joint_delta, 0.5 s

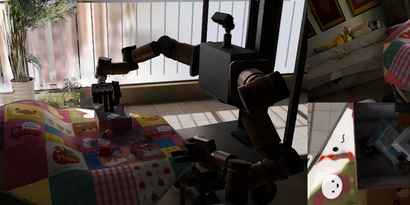R joints -60 35 75 -79 -38 -56 105, 520 -267 102, -26 11 -96, -72 -69 11, 23, tips -93 -74 149, -108 -127 144, -72 -126 133, -37 -90 42, -19 -109 34. L joints -68 -59 -157 89 -123 -121 -22, 429 512 100, 91 2 -40, 16 -94 31, 151, tips -95 46 167, -184 208 114, -159 232 111, -37 91 42, -19 109 34. Camera 942 1615 843, -32 -88 -34, -94 34 0

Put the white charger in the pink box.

R475462496578593442444494t500500500i500500500m500500500r500500501l500500500 Lt500500500i500500500m500500500r500500499l500500500
